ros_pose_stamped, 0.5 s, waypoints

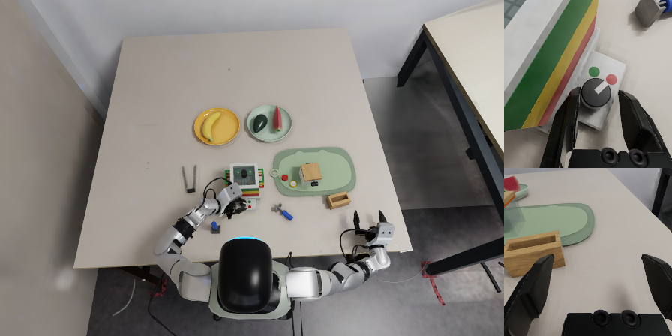R 269 -420 55, 100 2 -7, 2 -100 -6, 82. L 310 33 31, 30 -70 -64, -92 -40 0, 35. Camera -99 -18 1095, 47 1 -88, 1 -100 -1
right_pose: {position: {x: 0.2688, y: -0.4201, z: 0.0554}, orientation: {x: -0.731, y: 0.015, z: -0.682, w: 0.029}}
right_gripper: {position: 0.0822}
left_pose: {position: {x: 0.3095, y: 0.0327, z: 0.0310}, orientation: {x: 0.757, y: -0.497, z: 0.353, w: 0.233}}
left_gripper: {position: 0.0346}

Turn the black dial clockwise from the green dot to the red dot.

left_pose: {position: {x: 0.3126, y: 0.0352, z: 0.0324}, orientation: {x: 0.759, y: -0.494, z: 0.356, w: 0.230}}
left_gripper: {position: 0.0317}
